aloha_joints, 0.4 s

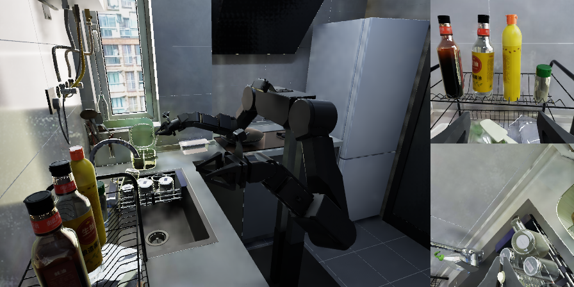R joints -2 49 -10 -107 -98 -33 23, 577 -454 228, 94 5 -33, -23 -61 -76, 2. L joints 8 -32 9 130 25 17 -43, 536 348 366, 99 10 8, 10 -100 -1, 59. Torso joints 40. Base. Camera 686 893 649, -29 -89 -34, -95 31 0
[0.132, -0.557, 0.149, 2.264, 0.442, 0.302, -0.749, 0.59, -0.031, 0.861, -0.180, -1.862, -1.714, -0.576, 0.409, 0.02, 0.040, 0.000, 0.000, 0.000]

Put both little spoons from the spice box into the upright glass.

[0.112, -0.535, 0.180, 2.273, 0.442, 0.285, -0.726, 0.59, -0.001, 0.795, -0.114, -1.820, -1.632, -0.463, 0.397, 0.00, 0.040, 0.000, 0.000, 0.000]
